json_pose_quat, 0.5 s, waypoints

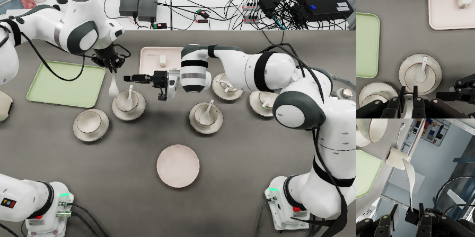R 466 183 256, 3 100 0, -46 1 89, 36. L 500 241 275, 1 0 -100, -3 -100 0, 16. Camera -52 2 1039, 39 -4 -92, -3 -100 3
{"right": {"position": [0.466, 0.183, 0.256], "rotation": [0.175, -0.156, 0.690, 0.685], "gripper": 0.036}, "left": {"position": [0.500, 0.241, 0.275], "rotation": [0.002, 1.000, -0.017, 0.006], "gripper": 0.016}}

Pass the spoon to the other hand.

{"right": {"position": [0.465, 0.182, 0.256]}, "left": {"position": [0.507, 0.236, 0.268], "rotation": [-0.002, 1.000, -0.017, -0.005], "gripper": 0.000}}
